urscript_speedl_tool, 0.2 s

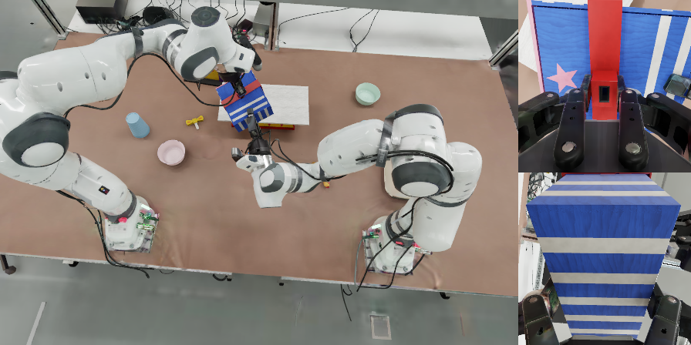R -9 885 621, -18 -11 98, -22 -96 -15, 70. L -55 827 677, 19 97 16, 48 5 -88, 24. Camera 1190, 2 92 40, 100 -2 0

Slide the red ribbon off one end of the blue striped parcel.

speedl(in_tool([0.000, 0.000, 0.000, 0.00, 0.00, 0.00]), a=5) # right
rq_move(166) # right
speedl(in_tool([0.000, 0.000, 0.000, 0.00, 0.00, 0.00]), a=5) # left
rq_move(255) # left
